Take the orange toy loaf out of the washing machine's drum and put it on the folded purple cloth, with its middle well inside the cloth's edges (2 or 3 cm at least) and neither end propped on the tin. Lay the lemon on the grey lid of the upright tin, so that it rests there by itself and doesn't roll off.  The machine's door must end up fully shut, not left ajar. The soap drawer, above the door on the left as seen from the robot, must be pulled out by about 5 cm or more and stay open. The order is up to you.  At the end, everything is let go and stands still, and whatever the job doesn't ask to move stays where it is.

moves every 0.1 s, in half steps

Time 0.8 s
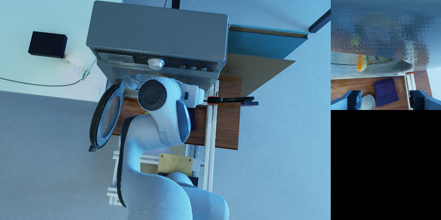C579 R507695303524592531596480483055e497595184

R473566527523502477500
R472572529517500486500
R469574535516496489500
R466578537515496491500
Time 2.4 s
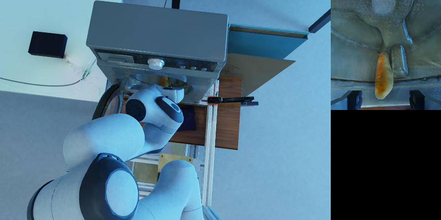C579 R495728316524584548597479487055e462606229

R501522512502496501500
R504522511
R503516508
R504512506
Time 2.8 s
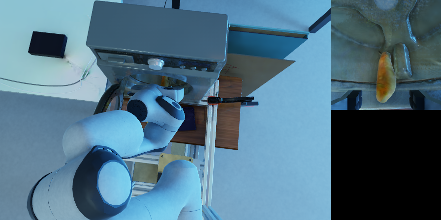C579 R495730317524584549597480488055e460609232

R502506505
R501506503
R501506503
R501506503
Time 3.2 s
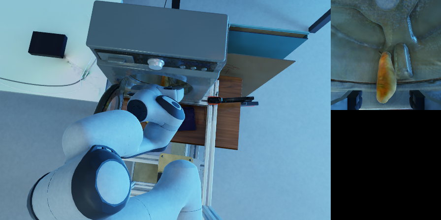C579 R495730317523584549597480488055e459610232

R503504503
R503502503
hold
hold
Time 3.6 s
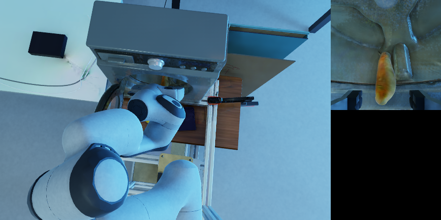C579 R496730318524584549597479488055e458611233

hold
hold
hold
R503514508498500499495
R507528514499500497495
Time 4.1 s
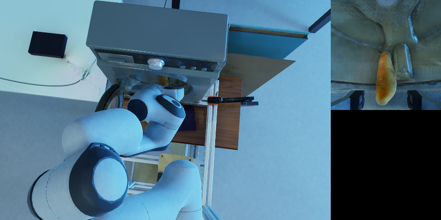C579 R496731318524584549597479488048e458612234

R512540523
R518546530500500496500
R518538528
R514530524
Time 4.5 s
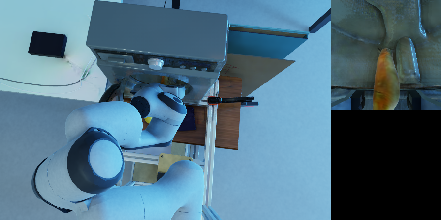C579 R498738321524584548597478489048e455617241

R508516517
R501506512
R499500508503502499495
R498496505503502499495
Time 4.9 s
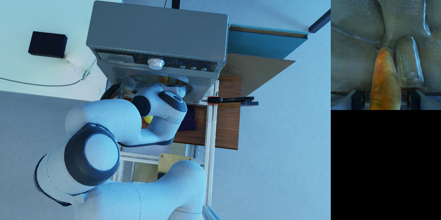C579 R498740322525584548597477489047e453620243

R498496505503502499495
R500496504503502499495
R500496504503502499495
R501496503503502499495
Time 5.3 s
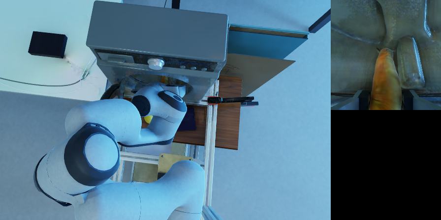C579 R498739322525584548597477489034e453620243

R501496503501502498495
R500498500501500498495
R500498500501500498495
R498498499501500498495
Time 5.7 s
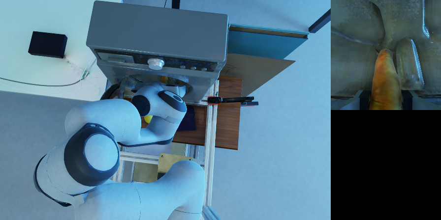C579 R498739323526584549597478488032e453620243

R501500498499498497495
R495484487498500499508
R490468478
R482466451504512502500
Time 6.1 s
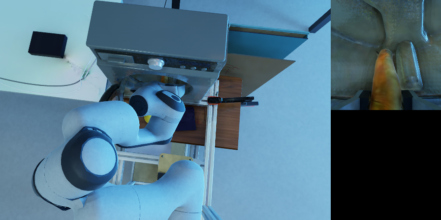C579 R498737323528582549596475487032e452620239

R474472421506522507500
R470486404505528509500
R476504391504534511500
R486514389504536511500
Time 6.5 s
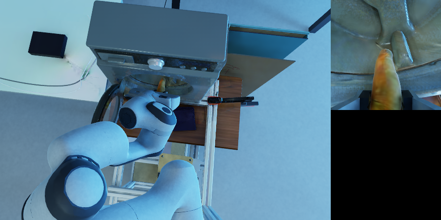C579 R493735311534580550594477474032e449618225

R495518402504534511500
R511532411505538509500
R524544417505542509500
R526542435504534506500
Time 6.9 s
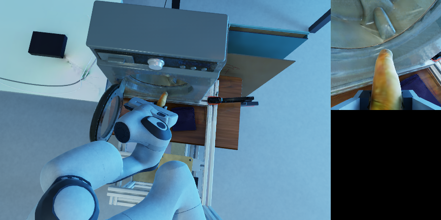C579 R494740299540580545588481456032e447619216

R543546451503534503500
R561548466506534501500
R569550472506534501500
R576554477506534501500
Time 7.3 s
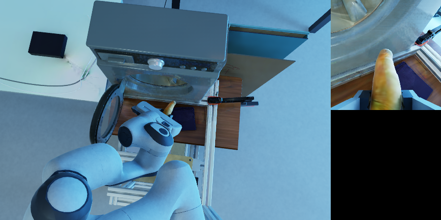C579 R502746292548579539579482441032e443624218

R572552481507530503500
R562548484507526503500
R551544488505522504500
R531534494505514504500
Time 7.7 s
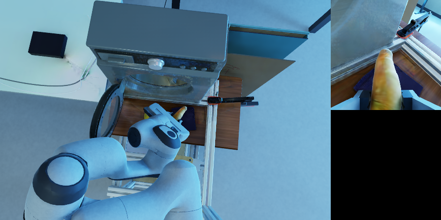C579 R512752289553577535570483431032e439633226

R520532500504512506500
R511530500504512506500
R508530501501512507500
R506530501501510507500
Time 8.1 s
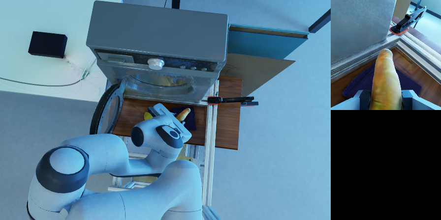C579 R515756288555577532566484427032e438637231

R506528501501510507500
R506526501501510507500
R506526501501510507500
R504524502501508507500
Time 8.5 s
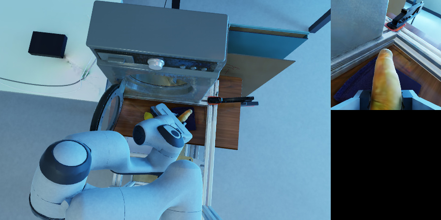C579 R517758288556577530563484424032e438639234

R501520503502506505500
R497516503502504505500
R494512504502502505500e504504519
R494510504502502505500
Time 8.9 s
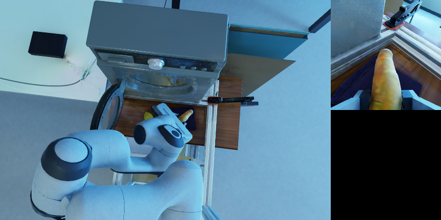C579 R518759288556577530561485423032e438640236

R495510502
R495508502499498506500
R496506505
R498504504
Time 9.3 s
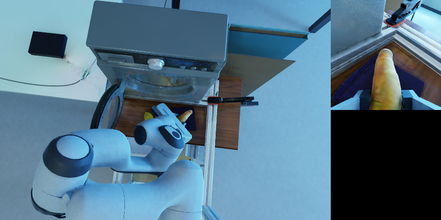C579 R517760288555578530562486423032e438640237

hold
hold
hold
hold
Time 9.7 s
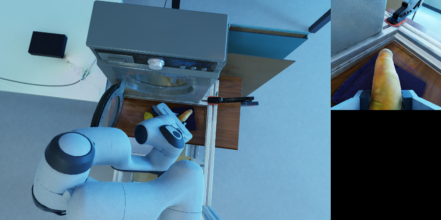C579 R517761288554579530562487423032e439640238

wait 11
R503498499
R503498497
R503506497
R505514498
R505516498501502498500
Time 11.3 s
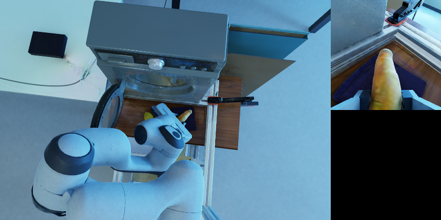C579 R517761288554579530563486423032e438641238

R505520498
R506518501
R503516503e499516513
R502514505502502501515
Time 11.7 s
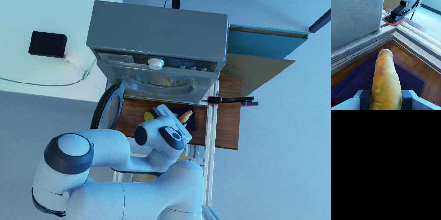C579 R517761287555578530562486423035e438642238

R499514506499502502515
R501512507499500502509
R500512509
R500510509
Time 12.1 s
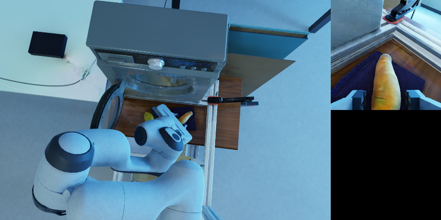C579 R517762287555578530562486422046e438642238

R501508507
R501506503
hold
R497476497
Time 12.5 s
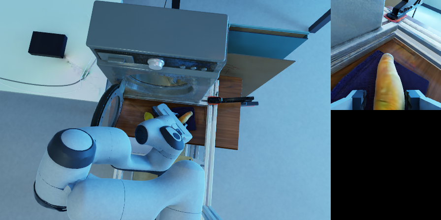C579 R517763288554578530562486423046e438643240

R495450496
R482434496497494501516
R470424489491488505516
R451442483483478510508
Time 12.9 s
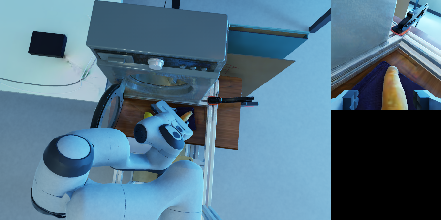C579 R516757292554577534566486426063e439638237

R438464477474470515500
R433484475469464517500
R433492479468460519500
R436492482470458519500
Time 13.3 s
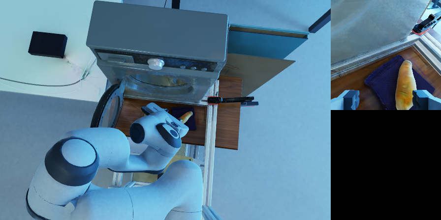C579 R507755292543583534580482443062e444629236

R437492485471456520500
R438492486471456520500
R438492488472456518500
R435490489474454519500
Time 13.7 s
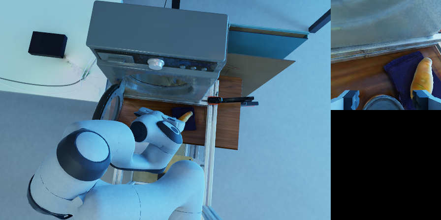C579 R500755291532589532591481463062e449623239

R433490492476454520500
R434488491477452518500
R439488490479452519500
R453488488483466514500
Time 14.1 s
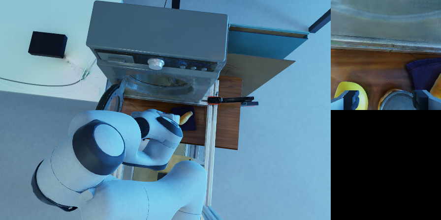C579 R491755292517594529598485491062e456618245

R458490486484468512500
R459492484484470512500
R460494482486470511500
R469492486489478510500e540472513
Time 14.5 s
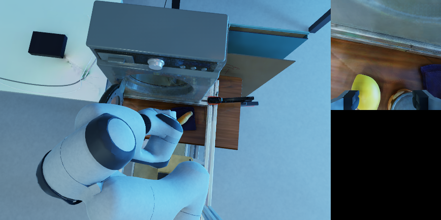C579 R486755292509596525599489506062e460616248

R473492486490480509500
R474496484488478508500
R472496485487476510500
R473496486487476510500
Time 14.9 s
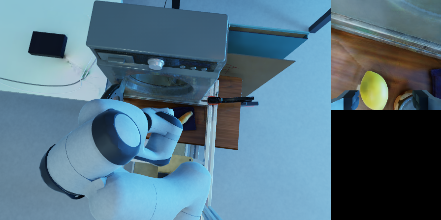C579 R483756291505597522598492516062e462616250

R477494488490480509500
R483492490493486506500
R488488488494490504500
R489488486494494504500e529476498
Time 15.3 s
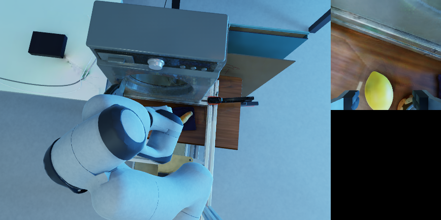C579 R482757291502598520597494522062e464616253

R491488485494496504500
R493488486494496504500
R496488489
R498490490
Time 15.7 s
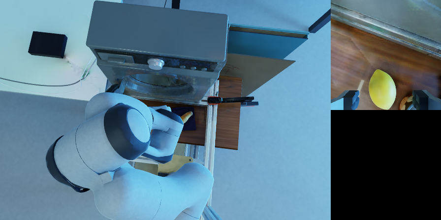C579 R481756291500598519597496524062e466614253

R499492493
R500498491
R502500490
R503504493
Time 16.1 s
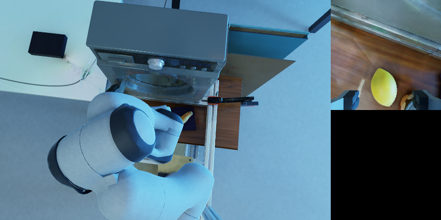C579 R481755290499598518597496524062e468612253

R502504496
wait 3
R498520505498496499500
R497536507496492500500
R497552512494488499500
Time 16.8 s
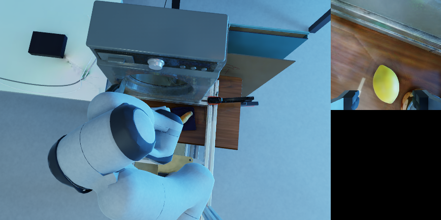C579 R480756289499599516597497526062e468613254

R500562520491486500500
R502558521496490500500e488558558
R502550521497494501500
R502536516
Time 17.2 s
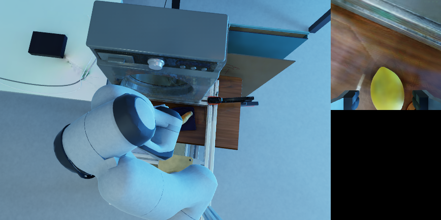C579 R480763290499599512595498530062e468618260

R502524514
R501516513504498502495
R501514513504498502495
R501514512504498500495
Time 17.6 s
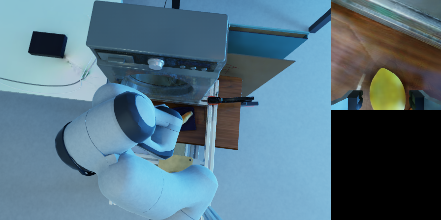C579 R480764290498599512595498530054e468619261

R501514512504498500495
R502514510503498499495e491516509
R501510507501500498495e495512507
R500506504500500500495
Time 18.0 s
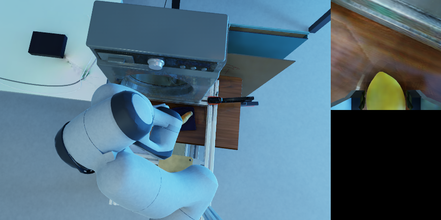C579 R480765291499599513595497531044e467621262

R500500504500500500495
R499498502500502500495
R500496500500502500495
R501496498500502500495
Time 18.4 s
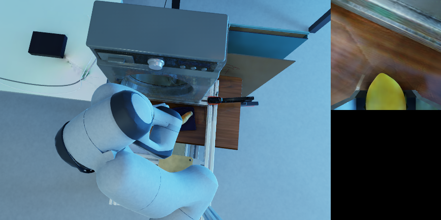C579 R480766291498599513595497531038e466622262

R501496498500502500495
R501496498500502500495
R501496498500502500495
R507470499502506501508
